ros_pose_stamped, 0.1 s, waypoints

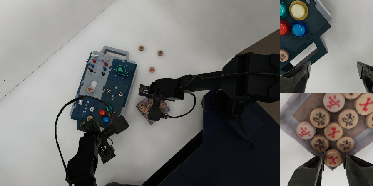R 212 -125 55, 0 0 -100, 78 63 0, 24. L 217 157 156, -1 0 -100, -99 13 1, 68. Camera 163 16 904, 13 -11 -99, -66 -75 0
right_pose: {position: {x: 0.2123, y: -0.1253, z: 0.0549}, orientation: {x: 0.432, y: 0.902, z: 0.000, w: 0.000}}
right_gripper: {position: 0.0240}
left_pose: {position: {x: 0.2168, y: 0.1568, z: 0.1557}, orientation: {x: 0.660, y: -0.751, z: -0.006, w: 0.003}}
left_gripper: {position: 0.0676}

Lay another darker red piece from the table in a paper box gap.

right_pose: {position: {x: 0.2124, y: -0.1254, z: 0.0498}, orientation: {x: 0.433, y: 0.901, z: 0.000, w: 0.000}}
right_gripper: {position: 0.0216}
left_pose: {position: {x: 0.2172, y: 0.1569, z: 0.1564}, orientation: {x: 0.661, y: -0.750, z: -0.008, w: -0.004}}
left_gripper: {position: 0.0685}
